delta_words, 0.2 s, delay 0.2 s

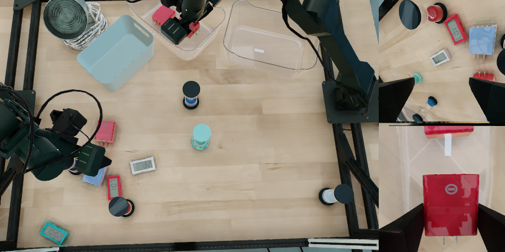R 8 836 530, -9 99 9, 66 -1 75, 48. L -211 765 140, 53 85 -3, -79 51 35, 80. Camera 909, 1 96 27, 100 -1 0

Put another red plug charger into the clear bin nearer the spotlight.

R left 1 down 16 away 1 tipaway 0 close 38 L right 0
